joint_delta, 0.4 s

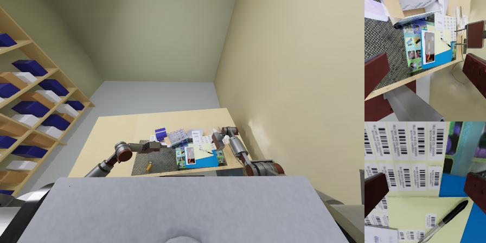R joints 125 -86 -94 -37 5 72 77, 478 -330 36, 0 0 -100, -98 -21 0, 84. L joints -81 -75 129 -117 -26 61 -44, 375 159 243, 26 -64 -72, 0 -75 66, 83. Torso joints 306. Base. Camera 63 0 1015, 60 0 -80, -1 -100 0

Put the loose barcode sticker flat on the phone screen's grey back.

R488500500490500498500461 L500500500500500500500501 B500500500
